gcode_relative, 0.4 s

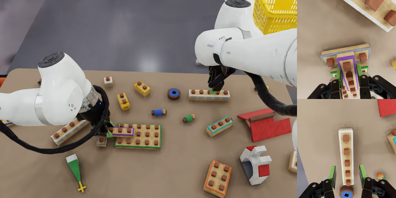R 648 -248 74, 0 0 -100, -100 -1 0, 52. L 455 126 38, 0 -30 -95, 100 -2 0, 31. Camera 12 -32 778, 62 3 -78, 4 -100 0

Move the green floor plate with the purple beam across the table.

T1 G91 G1 X0.0 Y0.0 Z0.0 A0.0 B0.0 C0.0 S52.0
T2 G91 G1 X0.3 Y0.4 Z-9.8 A0.0 B0.0 C0.0 S0.0
